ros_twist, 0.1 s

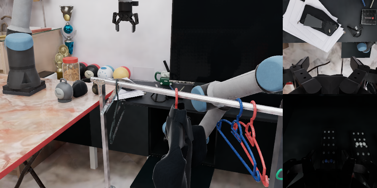R 540 -44 269, 71 -5 -71, -7 -100 0, 55. L 466 252 964, 0 1 -100, -9 -100 -1, 85. Camera -1286 -336 1213, 91 26 -32, 27 -96 0

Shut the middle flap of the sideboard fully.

right_twist: {linear: {x: -0.099, y: 0.006, z: 0.067}, angular: {x: 0.00, y: 0.00, z: 0.00}}
right_gripper: {position: 0.055}
left_twist: {linear: {x: 0.000, y: 0.000, z: 0.000}, angular: {x: 0.00, y: 0.00, z: 0.00}}
left_gripper: {position: 0.085}
